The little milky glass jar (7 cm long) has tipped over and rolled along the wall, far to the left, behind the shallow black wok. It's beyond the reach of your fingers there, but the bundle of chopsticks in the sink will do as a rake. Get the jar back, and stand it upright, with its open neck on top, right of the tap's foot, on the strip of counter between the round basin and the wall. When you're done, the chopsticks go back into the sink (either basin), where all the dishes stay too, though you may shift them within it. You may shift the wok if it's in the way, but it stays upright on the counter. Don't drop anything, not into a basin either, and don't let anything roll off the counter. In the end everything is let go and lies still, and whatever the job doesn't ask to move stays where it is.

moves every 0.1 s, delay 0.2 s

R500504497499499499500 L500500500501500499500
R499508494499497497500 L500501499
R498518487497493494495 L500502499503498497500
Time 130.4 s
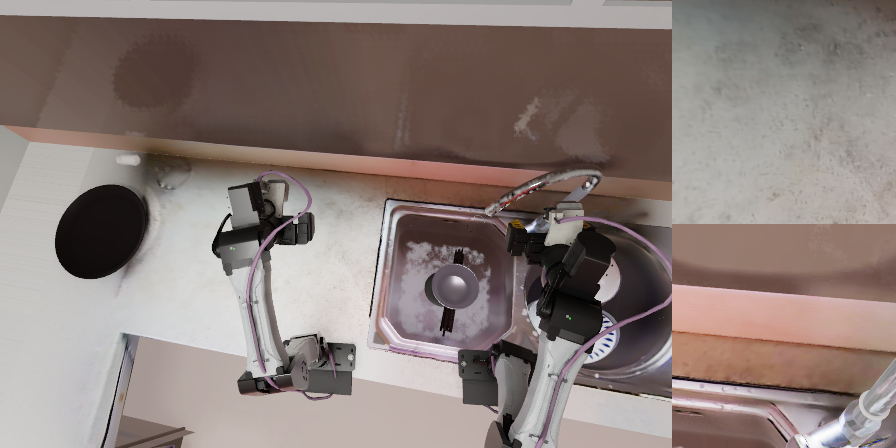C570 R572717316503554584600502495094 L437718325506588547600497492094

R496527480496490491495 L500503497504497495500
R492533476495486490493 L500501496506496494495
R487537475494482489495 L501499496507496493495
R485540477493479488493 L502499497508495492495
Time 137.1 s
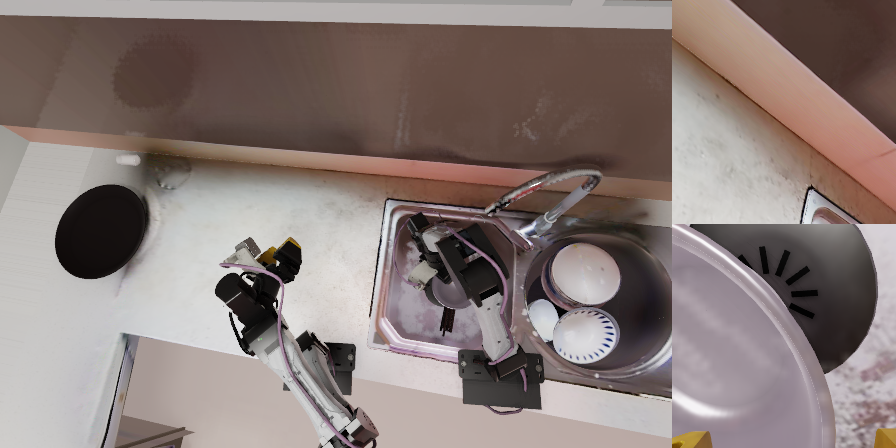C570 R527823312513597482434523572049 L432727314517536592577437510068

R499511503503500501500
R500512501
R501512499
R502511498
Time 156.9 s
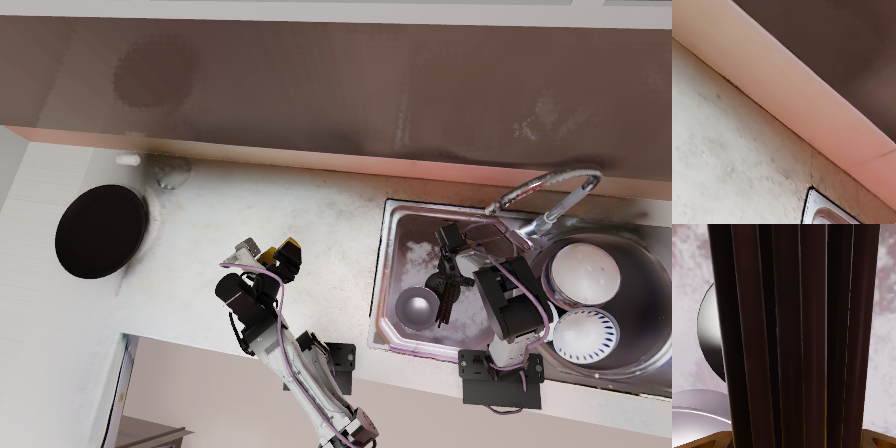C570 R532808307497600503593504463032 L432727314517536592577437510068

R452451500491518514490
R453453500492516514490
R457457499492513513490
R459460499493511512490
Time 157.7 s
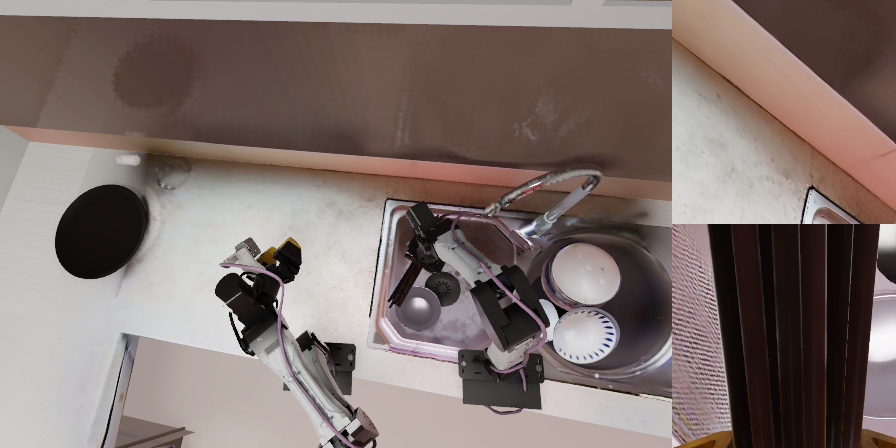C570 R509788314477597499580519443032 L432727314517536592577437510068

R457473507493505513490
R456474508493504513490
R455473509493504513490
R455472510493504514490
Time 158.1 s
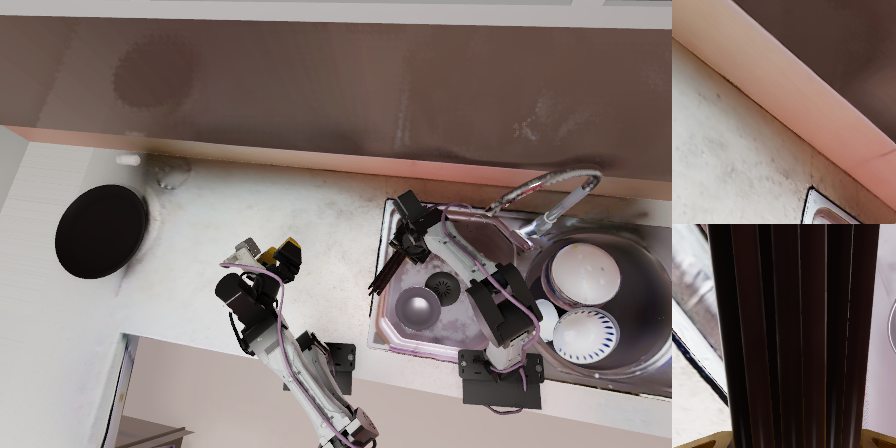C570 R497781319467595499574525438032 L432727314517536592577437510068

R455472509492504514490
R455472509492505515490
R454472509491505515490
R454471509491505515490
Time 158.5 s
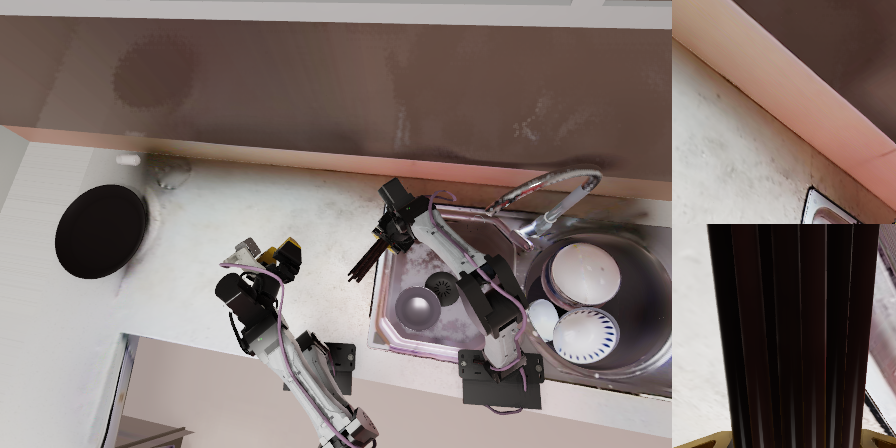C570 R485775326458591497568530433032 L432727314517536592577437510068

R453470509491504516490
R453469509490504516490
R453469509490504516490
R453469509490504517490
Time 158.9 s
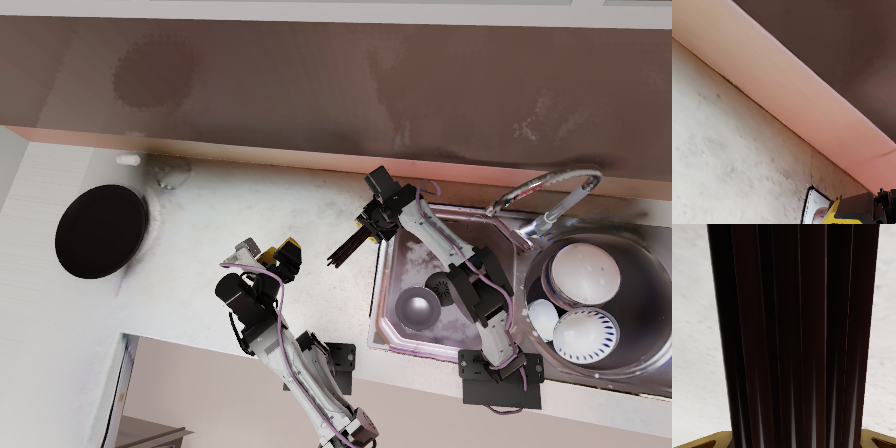C570 R473770332448585496560533427032 L432727314517536592577437510068

R455471507491503517490
R458471506492502516490
R464473504493500514490
R468474502495500513490
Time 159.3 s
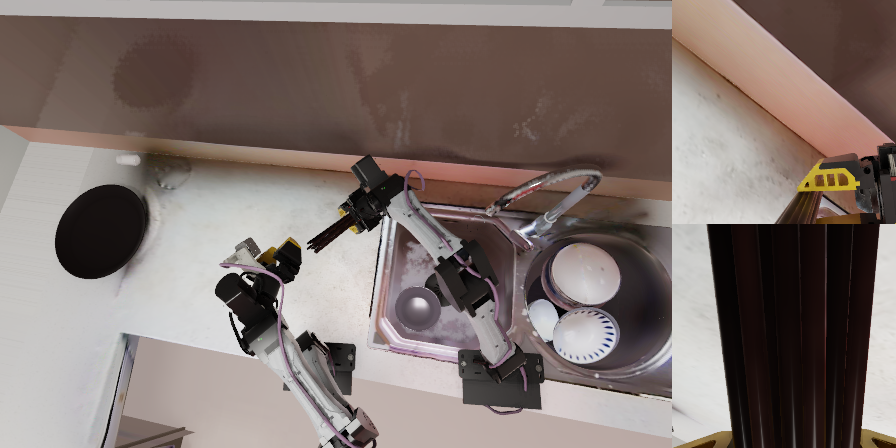C570 R462766337439579494552534421032 L432727314517536592577437510068

R473476500495499512490
R475478498496498511490
R476479499497498511490
R479480498497498510490
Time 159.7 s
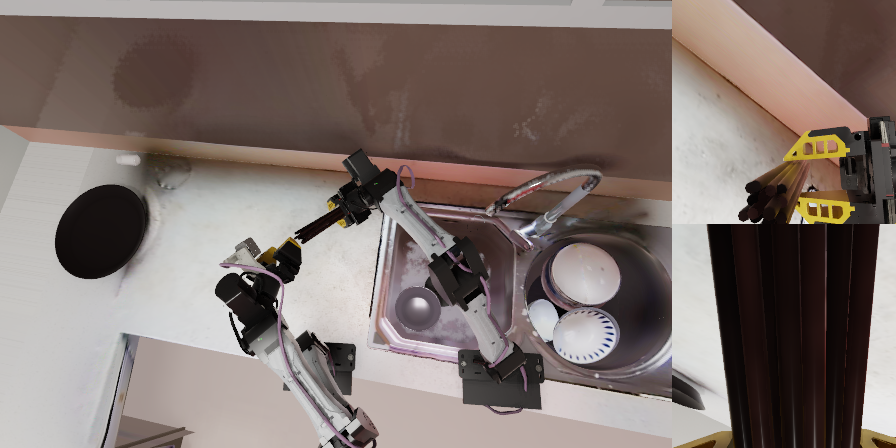C570 R456763340433574493547535419032 L432727314517536592577437510068

R482481497498497510490
R482479498499497510490
R482479497499497510490
R481479498499497510490
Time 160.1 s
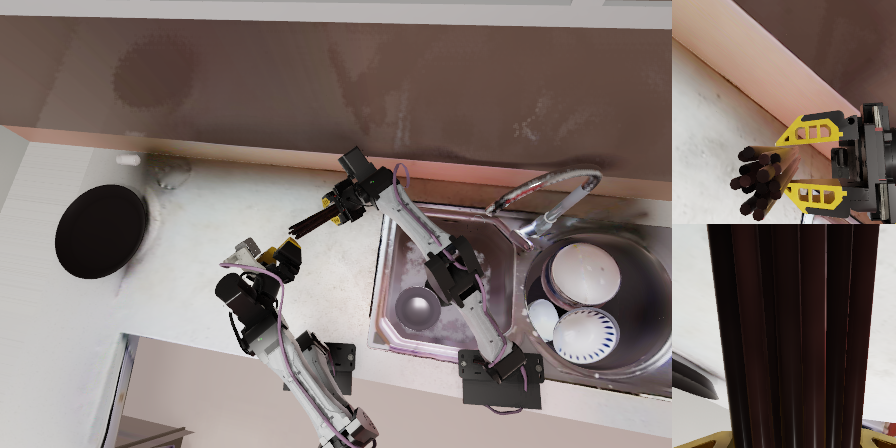C570 R453762341431572492545534417032 L432727314517536592577437510068

R482480497500497510490
R484481497500496509490
R486482496500496508490
R487482496501496508490
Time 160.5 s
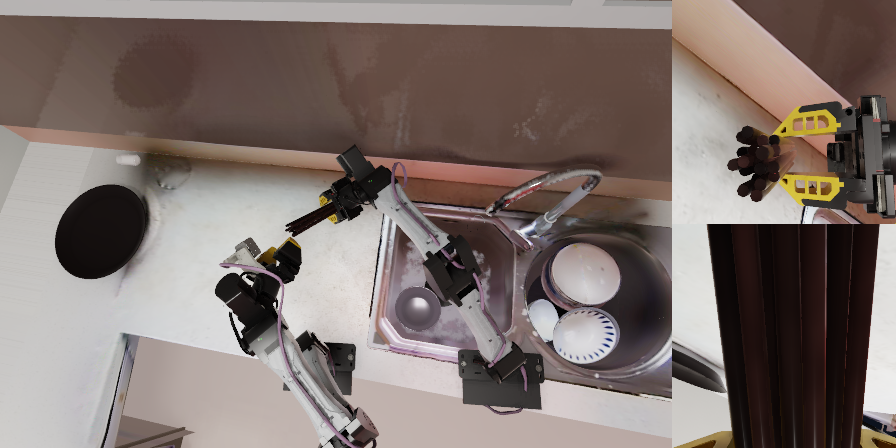C570 R451761342429570492544534417032 L432727314517536592577437510068

R490483494500496507490
R490484493500496507490
R490483493500496507490
R491485495500496507490
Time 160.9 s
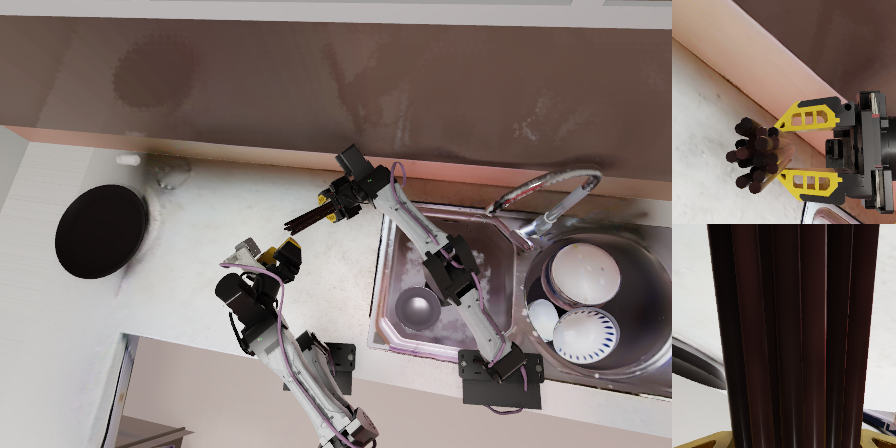C570 R450761342429570492544535417032 L432727314517536592577437510068

R493486497501498506490
R496490500501499504490
R499495501
R500496501
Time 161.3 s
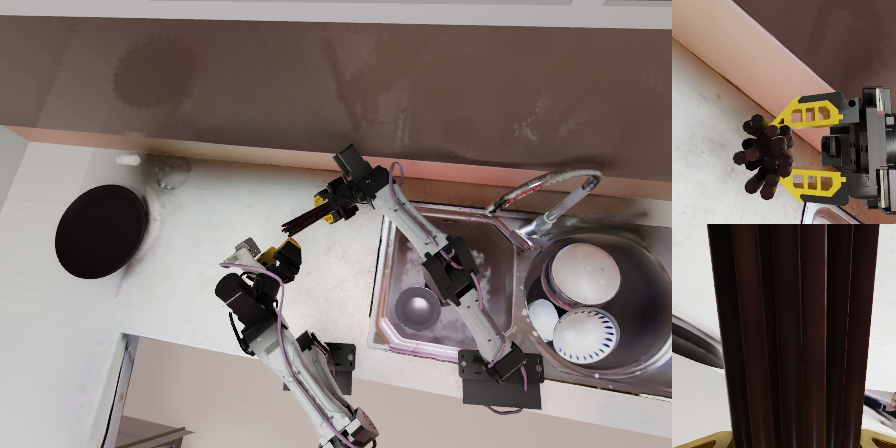C570 R448758341425566489544537418032 L432727314517536592577437510068

R501497501
R501498501
R501497501
R501498501
R501498501
R501498501
R501498501
R501498500
R501498500
R501498501
R501498500
R501498500
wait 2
L500502504
L501504508
L501509517
L501514523499500499500
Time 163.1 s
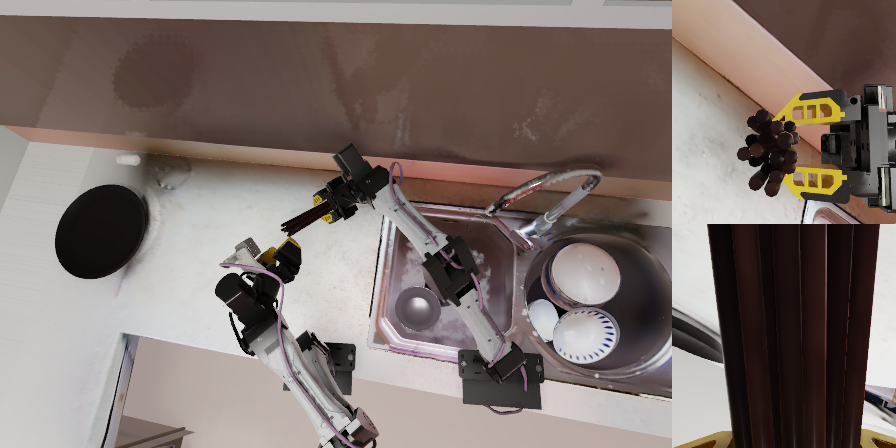C570 R447757341425565489544537418032 L433727314517536592577437510068

L497512521
R501502501 L494509520500496499500
R500503501 L495504518502496500500
R500503501 L496504517502497500500
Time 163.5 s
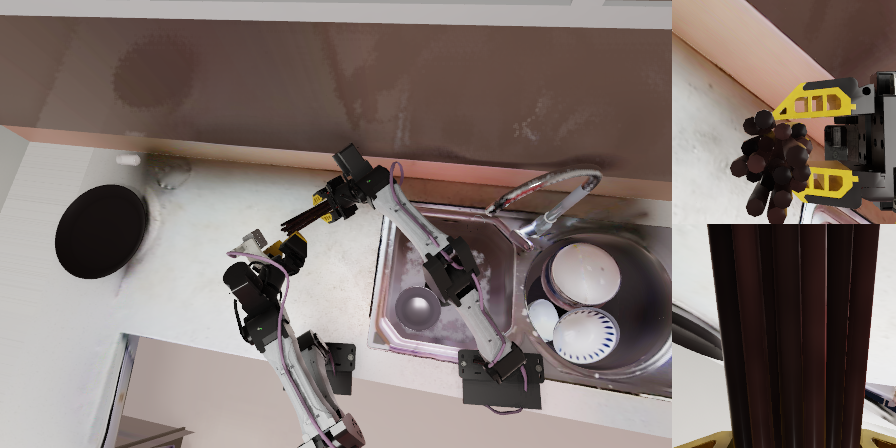C570 R447757341425565490544538418032 L434732320520539590576436510068

R500503501 L497504515502497500500
R500503501 L496503511502497500500
R500502501 L497502510502498500500
R500502500 L497501510
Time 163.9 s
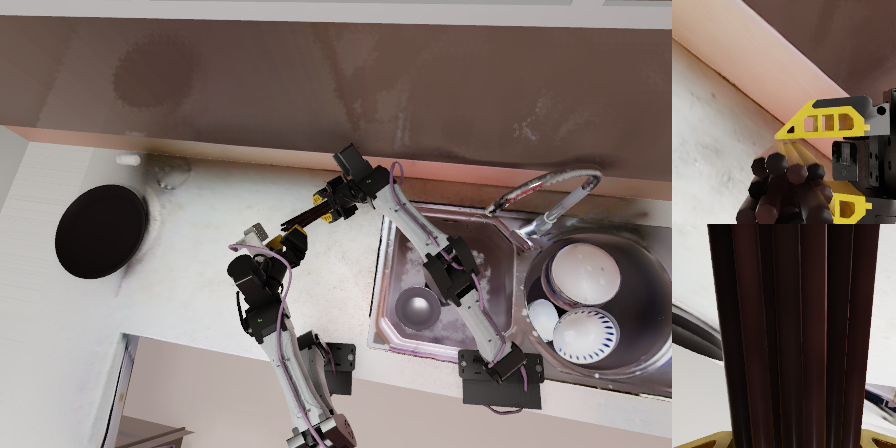C570 R447757341425565490544538418032 L434734324519538590576436511068

R500502500 L499503511
L499503509
L499502507
L498501506
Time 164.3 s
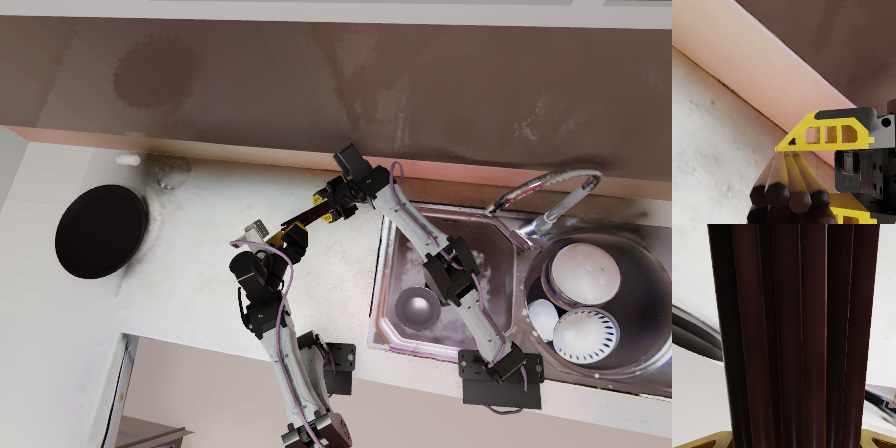C570 R448757341425565490544538418032 L435734326519538591576436510068

L499501505501498500476
L499501504501499500476
L499501503501499499487
L499502503
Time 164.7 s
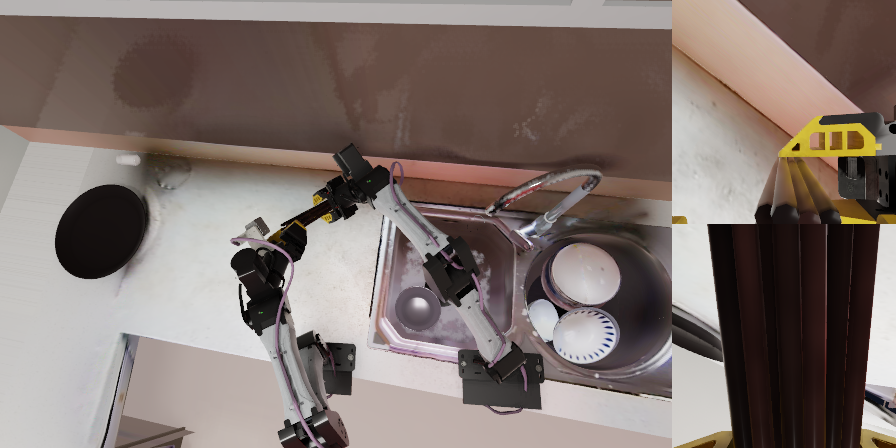C570 R448757341425565490544538418032 L434735327519538591577437511044

L499502502
L499502502
L499501502500499500460
L499500501500499500460
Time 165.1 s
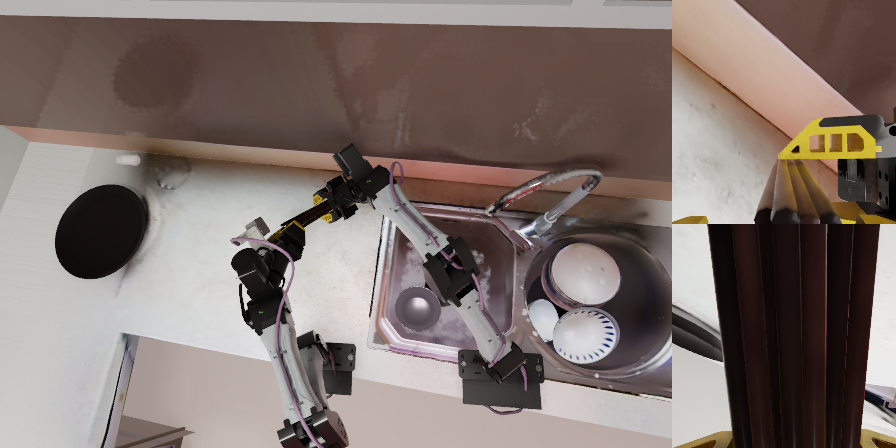C570 R448757341425565490544538418032 L434735327519538591576436511044

L498502500499498500475
L498502500499498500475
L498501500499499500475
L498501500
L498501500
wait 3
R500501499500499500540
R500501499500499500540
R500501500500500500540
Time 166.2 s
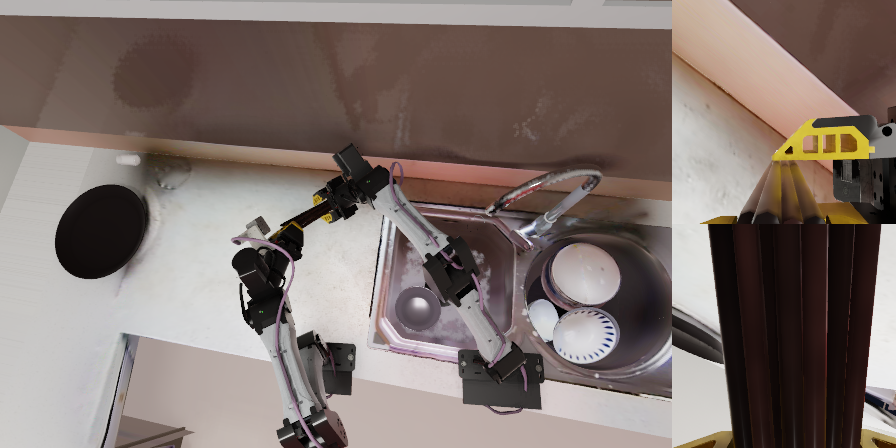C570 R447757341425565490544538418053 L434736328518538591576436512026

R500502501500500499511 L504494500503502500490
R500503501500500499506 L505491501504503500490
R501503501 L505491501504503500490
R501507500 L504492501504503500490
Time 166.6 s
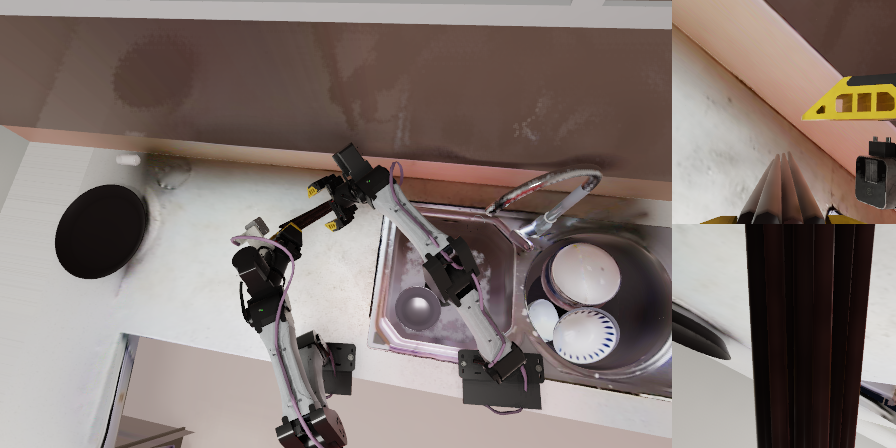C570 R447755341424564490544539419079 L433737327516541590576437516026

R501507499 L504493501504503500490
R501507499 L503493502503502500490
R501507500 L498499501
R501507501 L493505500
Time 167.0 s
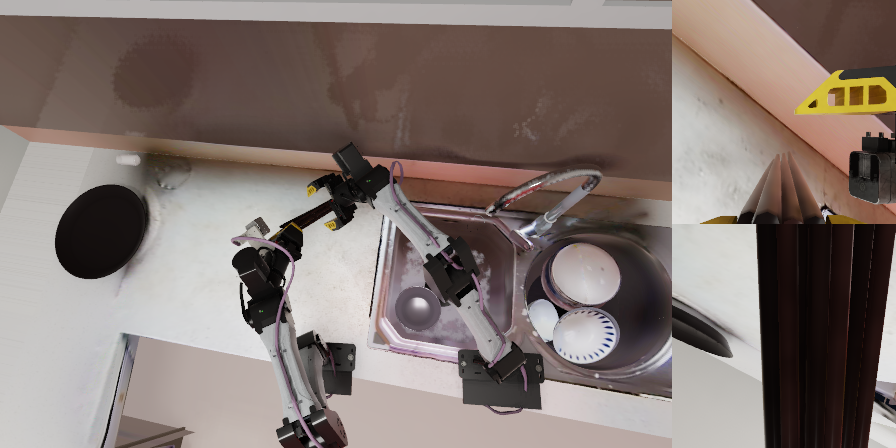C570 R447755341424564490544538419079 L434736327518538591576436512026

R501506500 L483513498
R501505500 L474521497
R501502500 L468518500500498502490
L469511504502498503490
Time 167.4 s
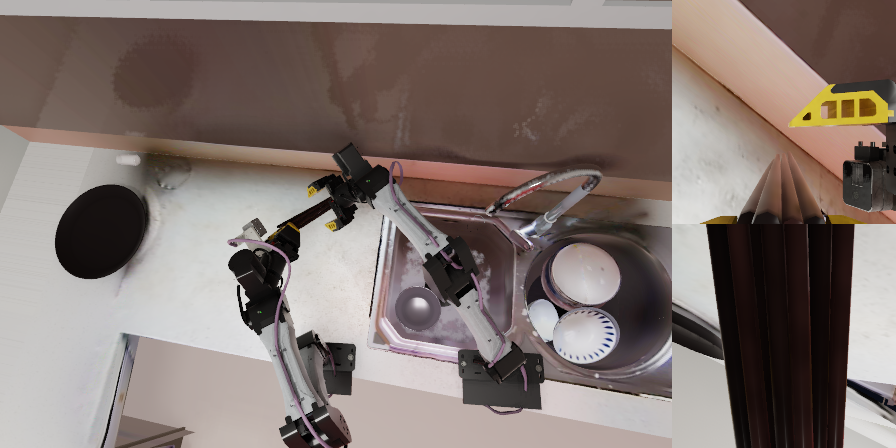C570 R447756341425565489544537418079 L429738327517537591574434513026

L469497510504497504490
L466489513505496504490
L462483515505494505490
L458475516506493506490
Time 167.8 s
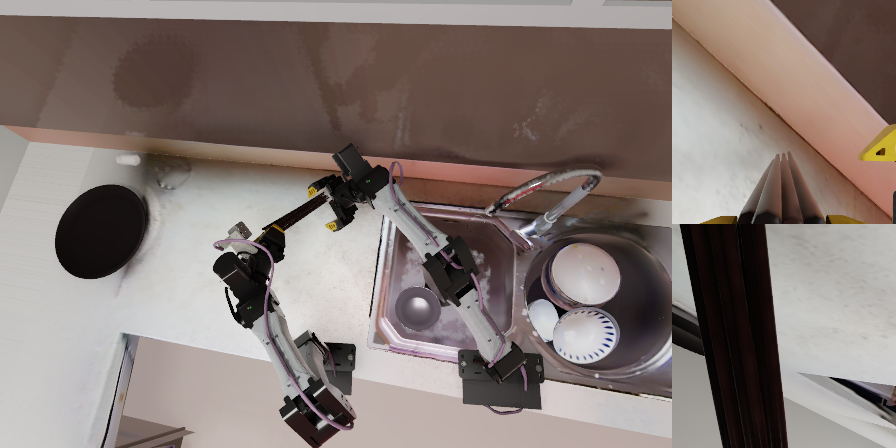C570 R447757341425565489544537418079 L419742329512537592573434518026

L456472516507492507490
L455474515507491506490
L455479514505491505490
R500498501 L454481514504490505490
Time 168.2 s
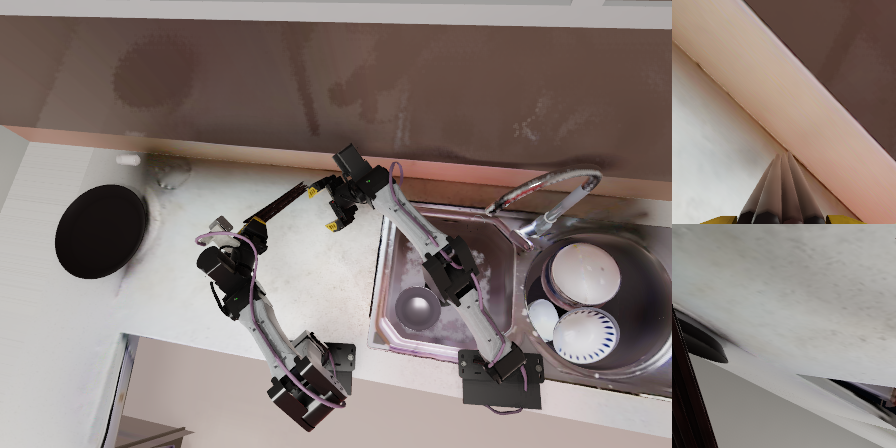C570 R447757341425565489544537418079 L407737334503533594574436520026

R499498501 L452482513503489505490
R499498501 L450483512503489506490
R499498500 L448485511502488506490
R499498501 L447487511502488506490
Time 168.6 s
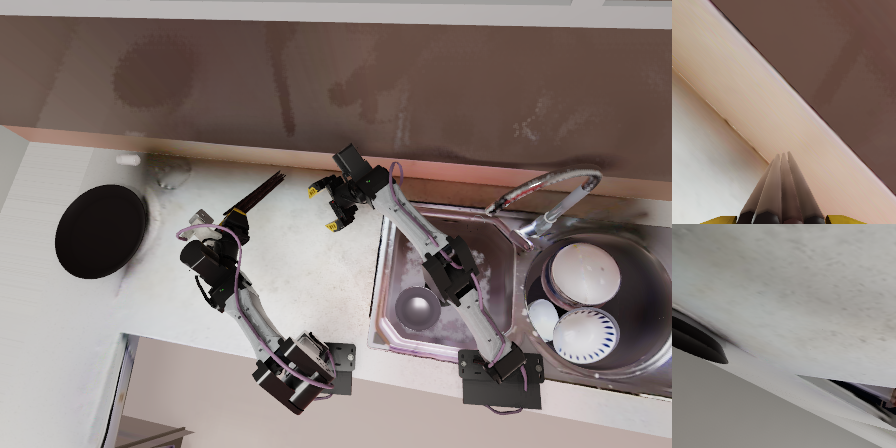C570 R447757341425565489544537418079 L394734338495530595574437524026

R500498501 L447489511501488507490
R499498501 L447490511501488507490
R499498500 L447491511500487508490
R499498500 L447491510500487508490
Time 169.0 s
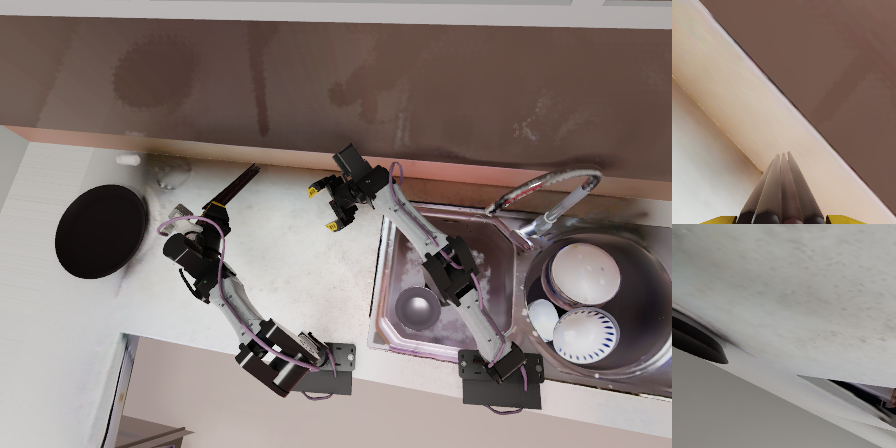C570 R447757341425565489544537418079 L380732342485529594573439530026

R500498501 L446492510500487509490
R500498501 L445493510500487509490
R500498501 L444494510500486510490
L445494509500486511490
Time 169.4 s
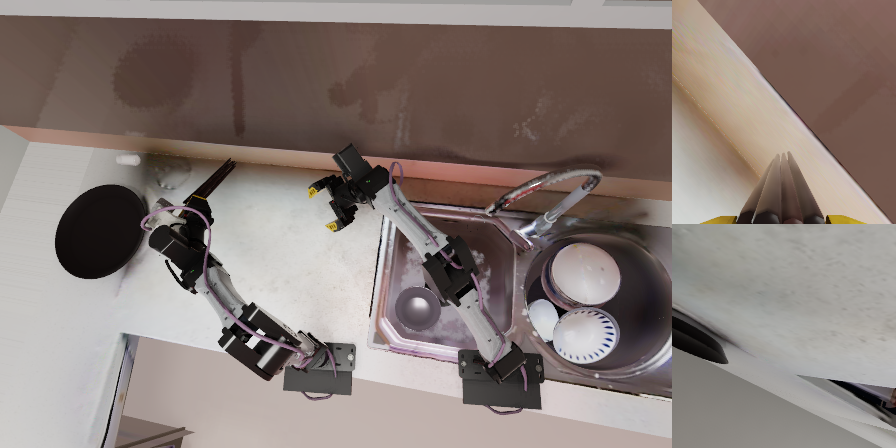C570 R447757341425565489544537418079 L365732348473528592573443538026

L445493509500486512490
L444492508500486512490
L443491507501486513490
L443491507502486513490
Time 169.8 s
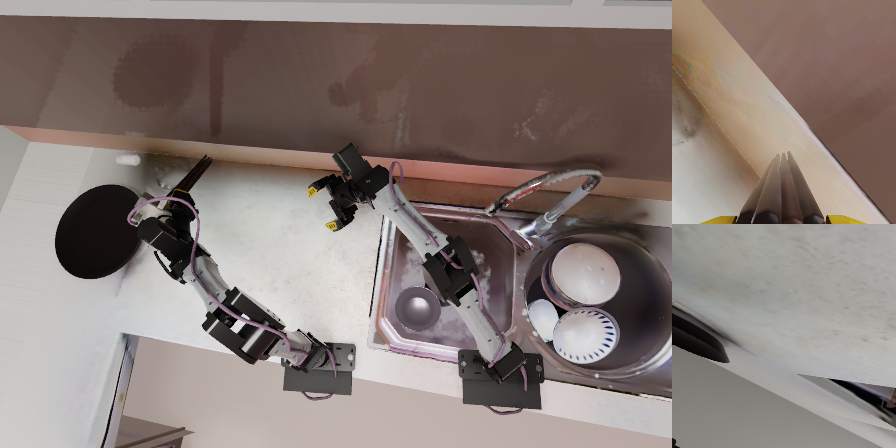C570 R447757341425565489544537418079 L354733352464526589572447545026

L443491506502485513490
L443491506503485513490
L443490505504485513490
L443489504504485513490
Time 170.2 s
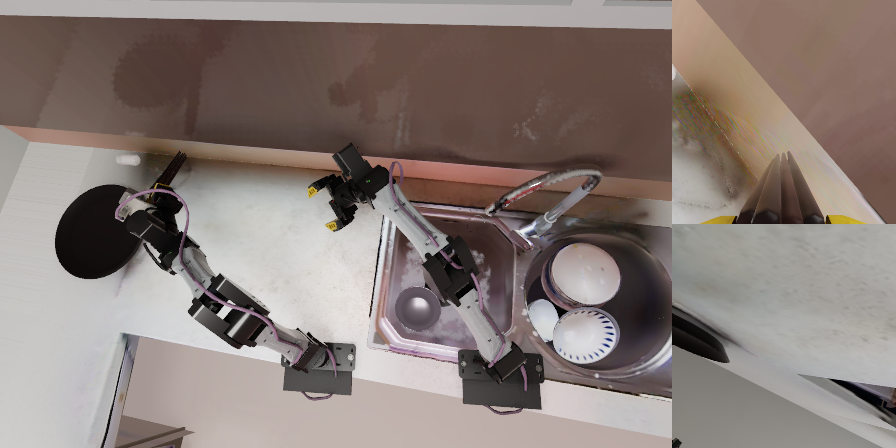C570 R447757341425565489544537418079 L340733356453521586571452551026

L443490503505485513490
L444491502505485512490
L445494502505486512490
L446496502504486511490
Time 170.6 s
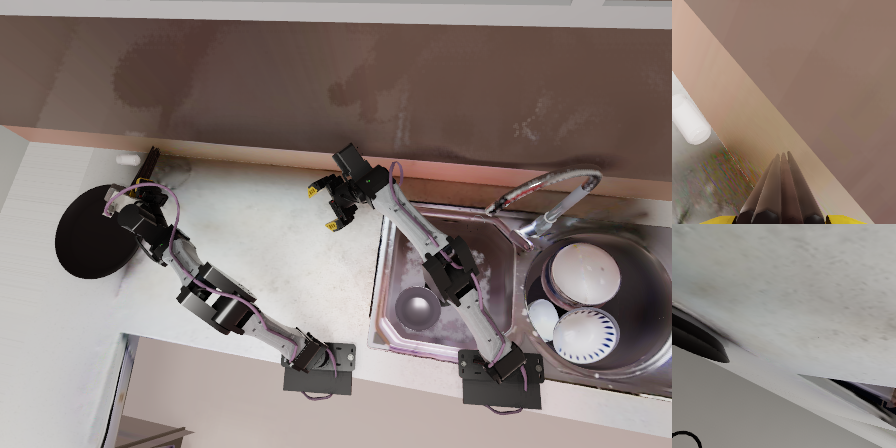C570 R447757341425565489544537418079 L325733360444513581570455556026

L447501503504487510490
L449504503503487509490
L452509503502488508490
L458512502500488506490
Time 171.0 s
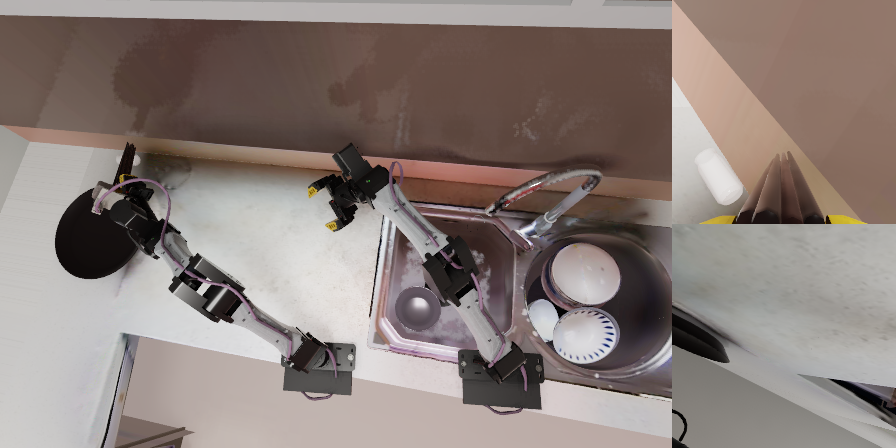C570 R447757341425565489544537418079 L312735364436505577568457560026

L466510500499490505490
L472510498499491504490
L475510497498492504490
L477512497497492503490
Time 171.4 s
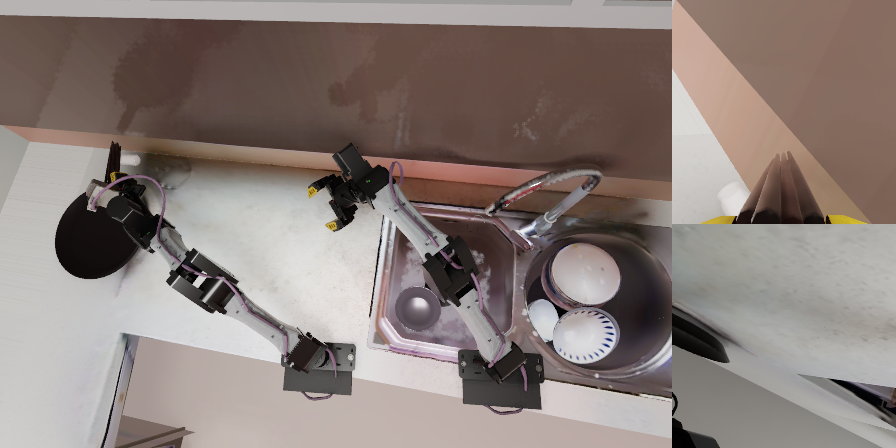C570 R447757341425565489544537418079 L302739368432501573566459563026

L479514496497493502490
L481515495497493501490
L483513495497493500490
L484512494497494501490
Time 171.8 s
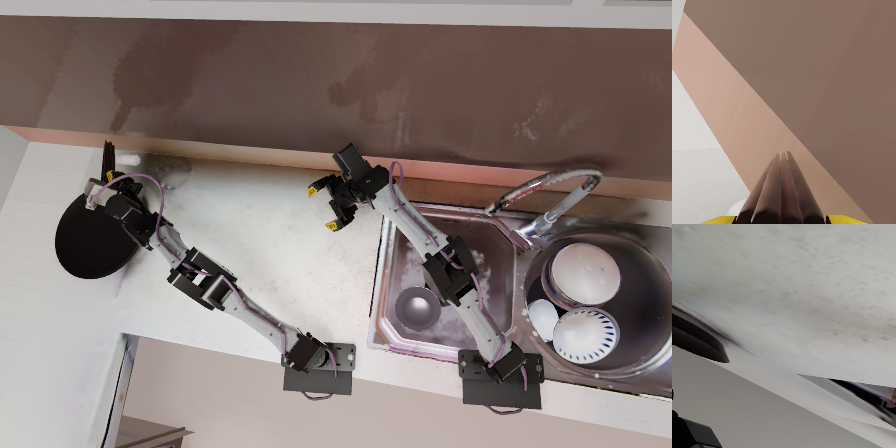C570 R447757341425565489544537418079 L299741369430500572566460564026

L484512494497494501490
L484512495497494501490
L485512494497494501490
L487511493497494500490
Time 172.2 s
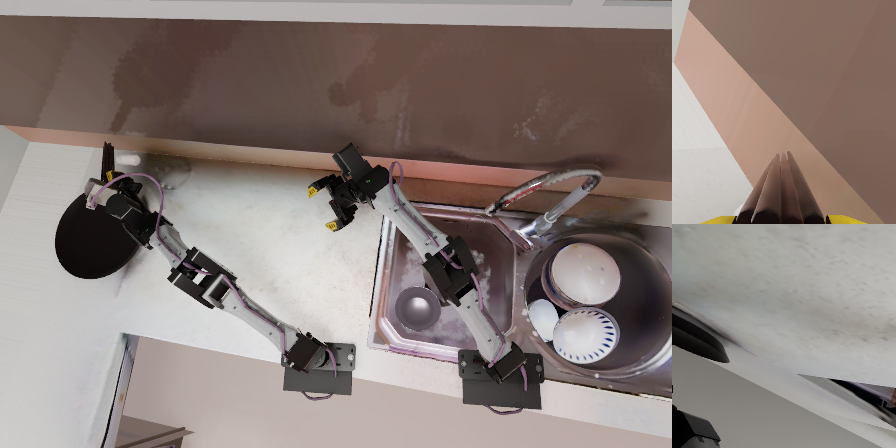C570 R447757341425565489544537418079 L298742370430500571565461565026

L489510492497494500490
L489507492497494500490
L490506493497495501490
L490506493497495501490
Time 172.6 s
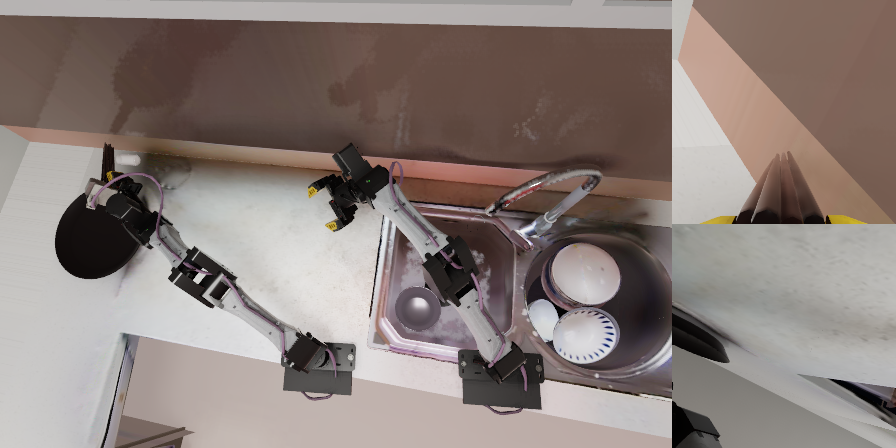C570 R447757341425565489544537418079 L297743370429501570565461565026

L491506493498496501490
L494506495498497500490
L496504497
hold
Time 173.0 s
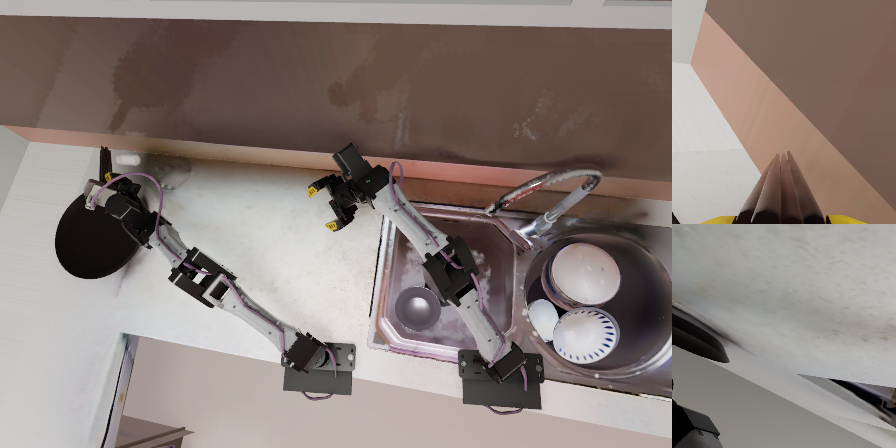C570 R447757341425565489544537418079 L295745369426501568563463569026

L501497501
L502497502
L502497502
L502497502
